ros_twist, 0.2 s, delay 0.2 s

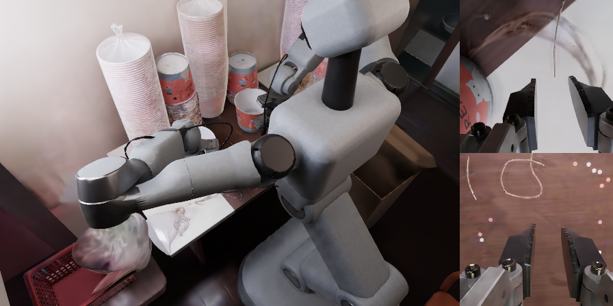R 290 -78 93, 7 13 -99, 100 -8 6, 22. L 278 227 93, 4 -14 -99, -80 59 -12, 23. Camera -283 525 1088, 48 -36 -80, -61 -79 -1

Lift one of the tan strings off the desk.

right_twist: {linear: {x: 0.000, y: 0.017, z: -0.010}, angular: {x: -0.10, y: 0.03, z: 0.10}}
right_gripper: {position: 0.021}
left_twist: {linear: {x: -0.016, y: -0.026, z: -0.006}, angular: {x: 0.09, y: 0.00, z: -0.16}}
left_gripper: {position: 0.017}
